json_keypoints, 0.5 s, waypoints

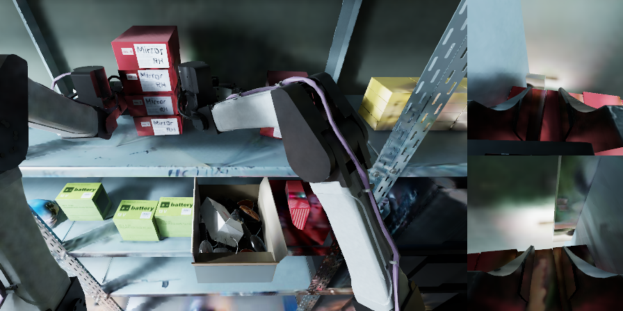R 559 113 66, 99 6 -11, -11 0 -99, 40. L 551 257 55, 99 5 -13, 13 2 99, 39. Camera -94 -2 338, 78 -2 -63, -2 -100 1
{"right": {"points": [440.2, 105.3, 79.2, 562.5, 112.8, 96.2, 556.1, 112.7, 36.7]}, "left": {"points": [431.7, 250.9, 71.0, 554.3, 257.7, 84.6, 546.7, 256.4, 26.3]}}

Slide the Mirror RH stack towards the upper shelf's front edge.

{"right": {"points": [417.5, 131.8, 80.3, 540.1, 139.5, 93.2, 531.9, 142.8, 34.9]}, "left": {"points": [418.0, 253.8, 84.6, 540.6, 245.1, 97.2, 532.1, 240.2, 39.3]}}
